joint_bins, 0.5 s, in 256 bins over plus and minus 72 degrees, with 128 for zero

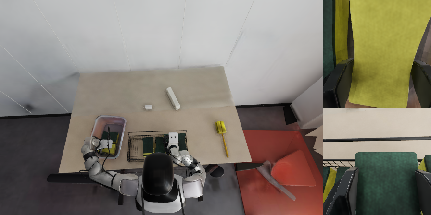R joints -32 -21 23 -41 94 50 -90, 287 -34 120, 79 20 -58, 15 -98 -15, 51. L joints -37 77 -32 49 1 -34 -75, 239 369 29, 10 -18 -98, -99 -2 -10, 56. Camera -82 -21 1110, 50 3 -86, 3 -100 -2

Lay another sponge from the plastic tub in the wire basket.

125 127 134 129 127 122 127 218 127 128 128 129 128 127 127 112
